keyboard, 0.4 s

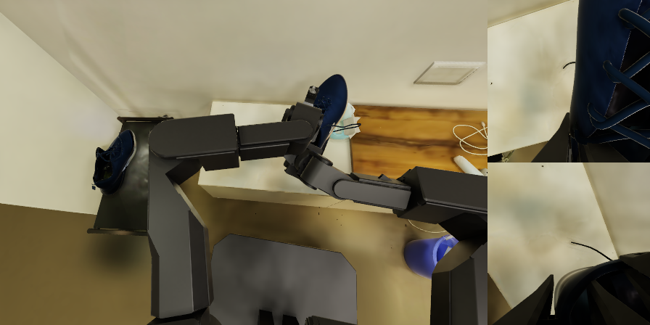R 120 604 246, -16 76 62, 48 -49 72, 35. L 131 574 306, 10 95 31, 92 3 -38, 8. Camera 795, -6 94 33, 100 6 0

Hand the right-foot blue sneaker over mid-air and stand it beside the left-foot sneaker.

R> d13 r28 s51 i7 e1 l4 x1 L> a2 s1 x8
